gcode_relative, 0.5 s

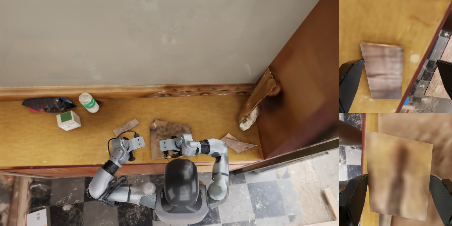R 215 38 877, -7 34 -94, 99 12 -3, 64. L 203 240 891, 3 -14 -99, -94 -33 2, 81. Camera 21 58 1888, 36 -1 -93, 1 -100 1

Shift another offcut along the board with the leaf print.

T1 G91 G1 X-0.5 Y4.2 Z-8.5 A0.0 B0.0 C-0.1 S53.3
T2 G91 G1 X0.6 Y27.9 Z-13.9 A3.4 B1.4 C1.8 S81.6
